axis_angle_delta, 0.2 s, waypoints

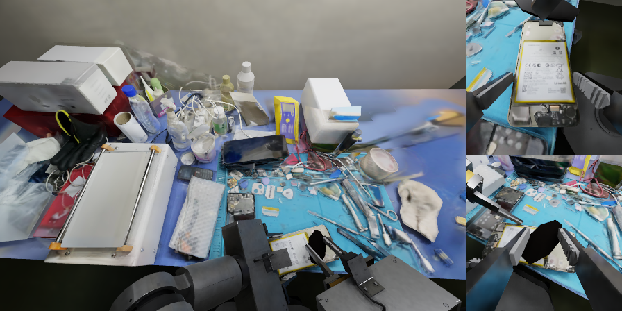R 450 -67 78, 67 30 -68, 40 -92 -2, 35. L 436 -5 33, 18 -66 -73, -97 -26 0, 74. Camera 434 93 466, 50 4 -86, 3 -100 -3

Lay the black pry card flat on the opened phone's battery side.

right position: -0.2 0.2 0.0; rotation: -0.52 -0.85 0.11 0.8; gripper: 3.2
left position: 0.0 -0.1 -0.1; rotation: -0.09 -0.19 0.98 0.2; gripper: 6.3
